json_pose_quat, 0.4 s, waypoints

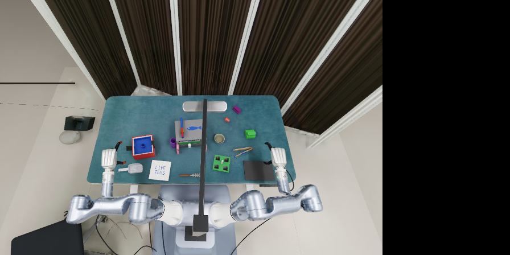R 353 -421 176, 42 58 -70, 86 -2 50, 105, tips -29 68 130, -36 160 133, -34 78 77, -48 82 64, -65 81 58. L 326 432 219, 58 -43 -69, 80 16 57, 104, tips -3 66 139, 8 162 145, 13 81 72, 32 79 72, 49 80 66. Camera -114 24 1347, 48 1 -88, 2 -100 0
{"right": {"position": [0.353, -0.421, 0.176], "rotation": [0.031, -0.599, -0.700, -0.388], "gripper": 0.105, "thumb": [-0.029, 0.068, 0.130], "index": [-0.036, 0.160, 0.133], "middle": [-0.034, 0.078, 0.077], "ring": [-0.048, 0.082, 0.064], "little": [-0.065, 0.081, 0.058]}, "left": {"position": [0.326, 0.432, 0.219], "rotation": [0.387, 0.644, 0.657, 0.055], "gripper": 0.104, "thumb": [-0.003, 0.066, 0.139], "index": [0.008, 0.162, 0.145], "middle": [0.013, 0.081, 0.072], "ring": [0.032, 0.079, 0.072], "little": [0.049, 0.080, 0.066]}}

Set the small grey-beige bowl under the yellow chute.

{"right": {"position": [0.381, -0.377, 0.155], "rotation": [0.026, -0.570, -0.755, -0.324]}, "left": {"position": [0.341, 0.409, 0.201], "rotation": [0.307, 0.659, 0.687, 0.017]}}
